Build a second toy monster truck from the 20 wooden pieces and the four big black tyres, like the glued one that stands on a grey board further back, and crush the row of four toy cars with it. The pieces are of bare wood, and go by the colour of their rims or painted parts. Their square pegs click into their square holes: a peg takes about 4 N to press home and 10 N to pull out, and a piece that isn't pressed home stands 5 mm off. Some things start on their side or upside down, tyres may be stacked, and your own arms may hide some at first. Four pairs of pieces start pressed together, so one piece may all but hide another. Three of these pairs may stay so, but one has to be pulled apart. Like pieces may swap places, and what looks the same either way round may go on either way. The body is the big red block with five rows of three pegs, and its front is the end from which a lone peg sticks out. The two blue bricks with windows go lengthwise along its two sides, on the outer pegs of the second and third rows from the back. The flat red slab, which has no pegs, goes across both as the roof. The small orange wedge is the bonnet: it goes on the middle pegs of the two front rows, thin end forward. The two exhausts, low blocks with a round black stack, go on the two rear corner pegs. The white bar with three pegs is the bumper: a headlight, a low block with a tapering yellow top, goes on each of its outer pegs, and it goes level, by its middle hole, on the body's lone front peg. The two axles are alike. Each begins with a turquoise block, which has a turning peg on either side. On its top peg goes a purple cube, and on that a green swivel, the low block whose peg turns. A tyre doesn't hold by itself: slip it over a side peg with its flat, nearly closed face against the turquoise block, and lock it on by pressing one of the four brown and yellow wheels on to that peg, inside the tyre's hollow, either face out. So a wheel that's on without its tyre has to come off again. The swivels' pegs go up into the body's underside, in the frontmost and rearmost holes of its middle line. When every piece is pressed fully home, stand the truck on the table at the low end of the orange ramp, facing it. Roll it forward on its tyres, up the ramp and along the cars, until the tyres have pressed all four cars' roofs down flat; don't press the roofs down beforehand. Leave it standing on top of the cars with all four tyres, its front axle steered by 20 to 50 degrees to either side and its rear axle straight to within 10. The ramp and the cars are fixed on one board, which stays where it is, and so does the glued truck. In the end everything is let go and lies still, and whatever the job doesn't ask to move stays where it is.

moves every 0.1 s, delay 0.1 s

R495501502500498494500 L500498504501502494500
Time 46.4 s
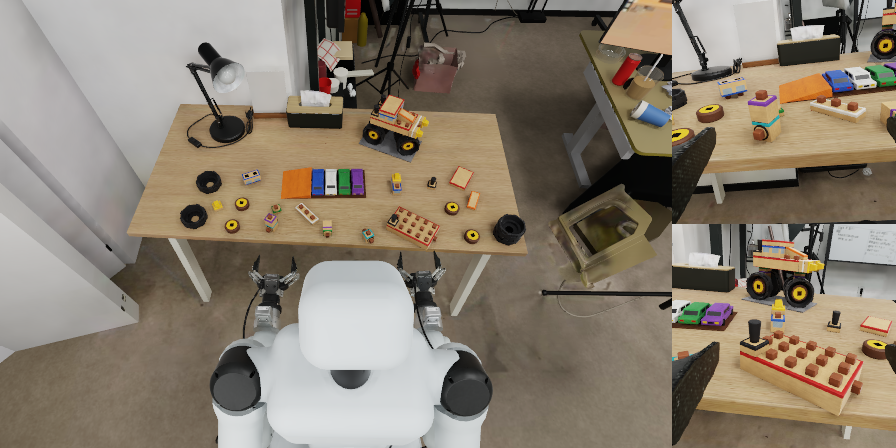C557 R558766395500503600600492500101e562767228 L449772394502508600600505498100e443765228

R489501504500495489500 L499496509501504489500
R479503508499490479487e557501514 L495492519501507481489e465512520
R472504510499487470487e572501522 L494490526501510473489e455515529
R467503511500484467489 L494491533497514474488
R467503511500485468500 L492493536493516475494
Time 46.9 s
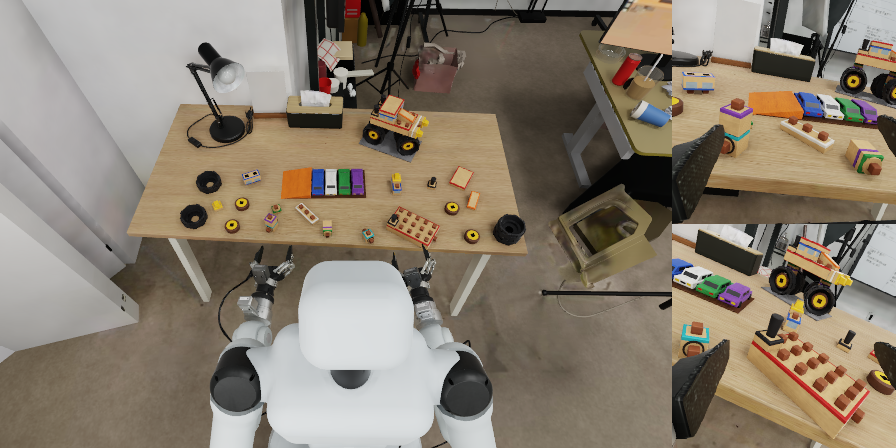C557 R549767398487506599589457514090e581767235 L450769402518505598594469484091e431769238

R469503512500485468500 L488492539487516486490e449514558
R468502511500485468500 L488497540482516497492e433504568
R470500511501486469494 L489496538480512507487
R469499511500486470494 L489499536480508513491
R471499511500486471491 L492497535481503517489e408440580
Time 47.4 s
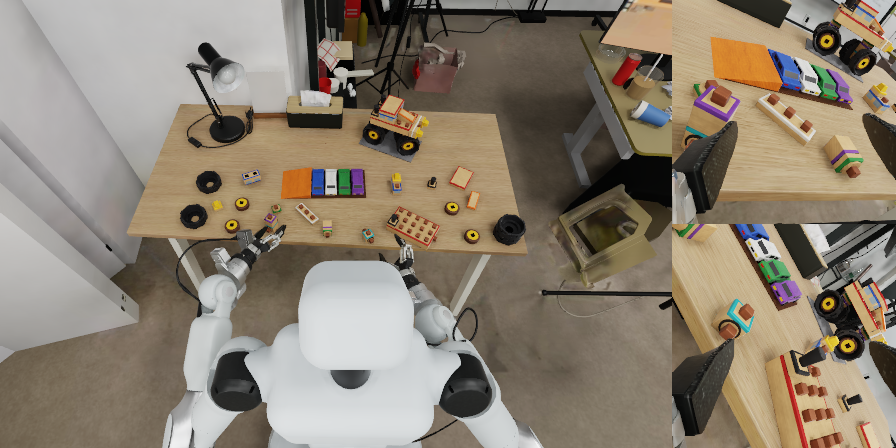C557 R534771403470522593543416534084e603768256 L448769420544531584583449476075e405771269

R471497510501487473493 L494504533479500521493e414419587
R470499510501486471494e514501564 L496509527480496522492
R468499511501485469500e505502571 L495508526482493521495
R468499513501485468500 L500507524484491517495e503471577
R468500513500485467500 L497506524487489515500
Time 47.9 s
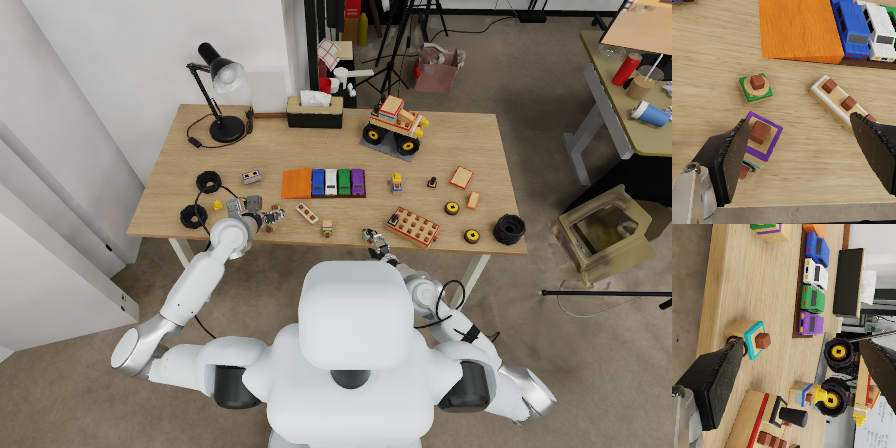C557 R520773408465541584483409538076e612767288 L444773433521571567596473499063e380747309

R471499512500487472490 L500507521489489512500
R474498510501488477490 L501508518489489510500e524489552
R476501510501488476492 L499509517489489509494e522482548
R476501510500489474500 L496509518490488510494
R476500510500489476500 L499506511494493506500
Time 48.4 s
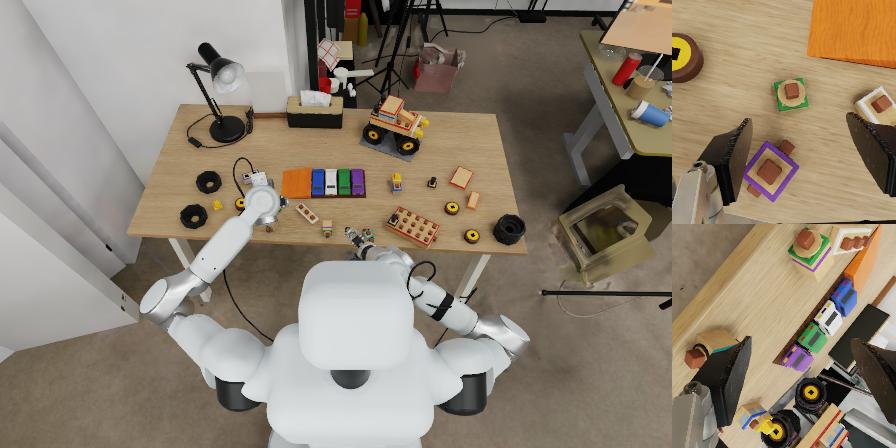C557 R507775413472558576434431529066e604764322 L442778442492585551597495523058e390741336

R477500510501489478500 L499502505498498502500e496478511
R482502510501491479500 L497501501e490478503
R482502508500492480500e488452555 L495500501
R483502508500492481495e498421565 L498501500
R489499512502492480495 L499502499e493484501
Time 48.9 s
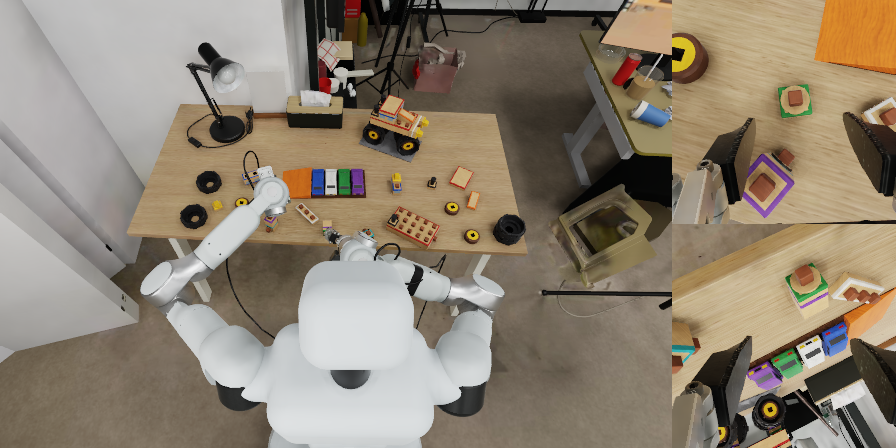C557 R495776416483568571409461516065e591750347 L443778444487587548596499527056e391733343

R489498512502492480494 Le491478502
R486500509501492481500e470430538 L497499501
R487499511502493481500e465436530
R488498512502493481500 Le493479502
R493499508501496489500 Le493479502
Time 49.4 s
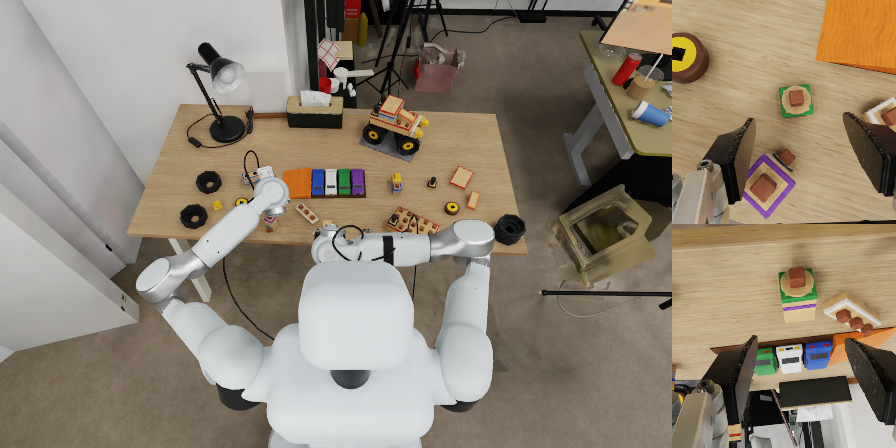C557 R488777419496571570400493501059e581717368 L443779444487587548596499527056e390729344

R500499505501499496500e493487504 L496498500
R502501501e499492501
hold
hold
hold
